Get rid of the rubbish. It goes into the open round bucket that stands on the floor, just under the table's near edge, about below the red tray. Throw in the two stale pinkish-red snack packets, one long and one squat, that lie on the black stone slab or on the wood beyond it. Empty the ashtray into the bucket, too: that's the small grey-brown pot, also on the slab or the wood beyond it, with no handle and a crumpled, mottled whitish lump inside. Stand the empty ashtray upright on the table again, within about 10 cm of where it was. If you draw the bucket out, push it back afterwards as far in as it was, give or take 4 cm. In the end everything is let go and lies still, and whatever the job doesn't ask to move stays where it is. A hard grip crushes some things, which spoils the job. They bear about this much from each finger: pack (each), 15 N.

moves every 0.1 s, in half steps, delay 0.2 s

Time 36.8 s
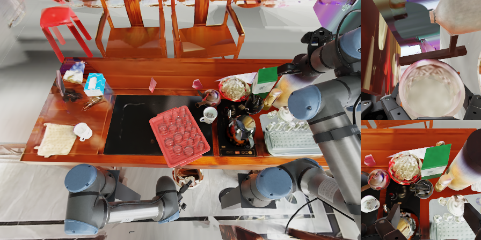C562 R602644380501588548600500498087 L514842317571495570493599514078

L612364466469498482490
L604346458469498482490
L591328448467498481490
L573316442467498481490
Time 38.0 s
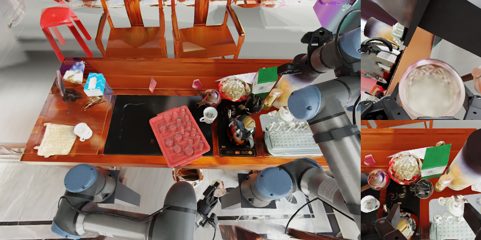C562 R602644380501588548600500498087 L544756293568511572527588462078

L467426481489498492490
L480456487494498495490
L490482493
L497496498
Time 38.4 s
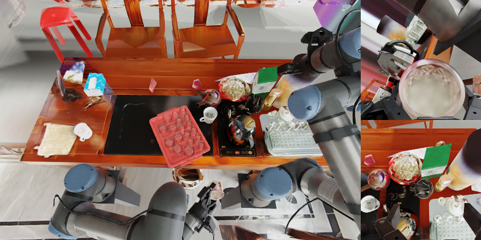C562 R602644380501588548600500498087 L538738288568512573533583455078

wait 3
L502488514498498496490
L506458552492488491490
L507416608484476485490
L497376662477464478490
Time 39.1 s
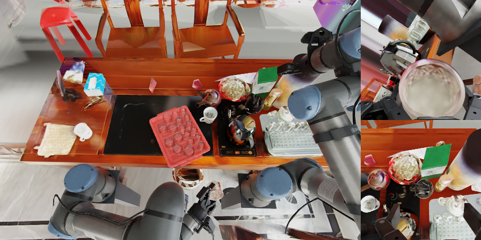C562 R602644380501588548600500498087 L537736289567513573535581454078

L475350701474456471490
L444336723472448464490
L409336726473446460490
L377346712477446458490
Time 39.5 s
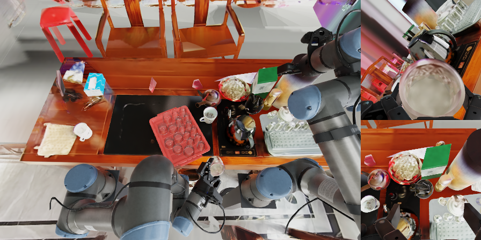C562 R602644380501588548600500498087 L535714318551515585557568454078

L360364685480448460490
L360388648485454464490
L380418608489464472490
L421452563494478481490
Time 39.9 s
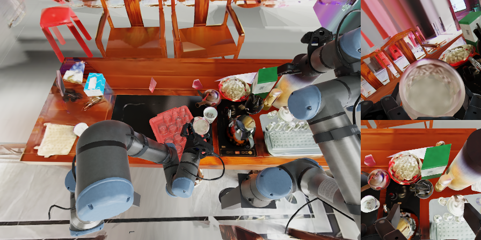C562 R602644380501588548600500498087 L514686355525519595584544469078

L463480527498490493490
L491496506
hold
hold
